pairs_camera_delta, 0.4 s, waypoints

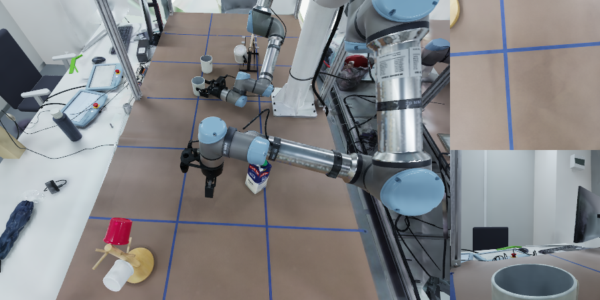R -157 -417 1479, -85 -41 34, 53 -68 50, 87. L -49 131 861, -5 61 79, 11 -79 61, 88. Camera 1028, 0 -58 -81

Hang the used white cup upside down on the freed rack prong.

R: position x=+20 y=-60 z=-45 rotation rx=-11.4 ry=+15.3 rz=-10.0 grip=+1
